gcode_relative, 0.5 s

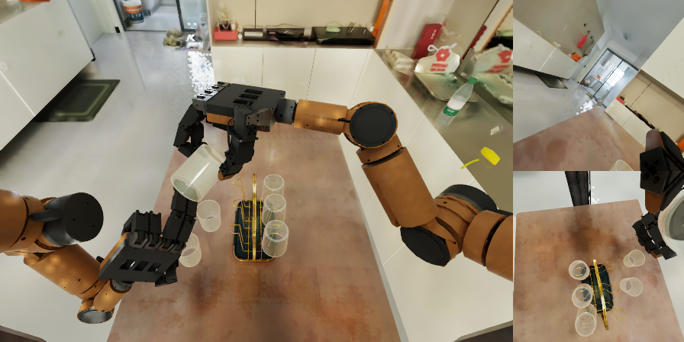R 452 89 435, -38 23 -90, -78 -60 17, 44, tips -88 -59 160, -118 -138 143, -77 -139 148, -37 -90 42, -19 -109 36. L 447 212 254, 98 7 -18, 19 -11 98, 105, tips -93 61 159, -144 172 147, -120 194 146, -37 91 42, -19 109 34. Base. Head 0 49. Camera 99 3 799, 67 -2 -74, -1 -100 2

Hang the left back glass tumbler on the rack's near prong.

T1 G91 G1 X0.0 Y0.0 Z0.0 A0.0 B0.0 C0.0 S39.9
T2 G91 G1 X9.8 Y24.2 Z-86.7 A-7.5 B47.4 C19.2 S104.9
